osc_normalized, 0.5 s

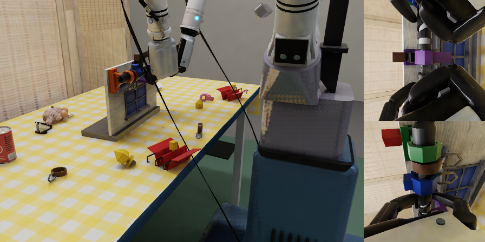R 428 -47 195, 92 28 -26, -28 0 -96, 21, tips -7 77 132, -5 122 139, -14 89 85, -32 88 81, -51 93 79. L 425 54 194, 88 -23 -41, -43 -1 -90, 22, tips 13 73 133, 16 119 139, 20 86 84, 37 87 77, 55 94 72. Camera -49 878 391, 36 -86 -35, -92 -39 0

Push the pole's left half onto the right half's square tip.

[-0.001, 0.004, -0.001, 0.005, -0.046, 0.002, 1.00, 0.000, 0.000, 0.000, 0.000, 0.000, 0.000, 0.000, 0.000, 0.000, 0.000, 0.000, 0.000, 0.000, 0.000, 0.000, -0.001, -0.017, -0.001, 0.003, 0.045, -0.007, 1.00, 0.000, 0.000, 0.000, 0.000, 0.000, 0.000, 0.000, 0.000, 0.000, 0.000, 0.000, 0.000, 0.000, 0.000, 0.000]
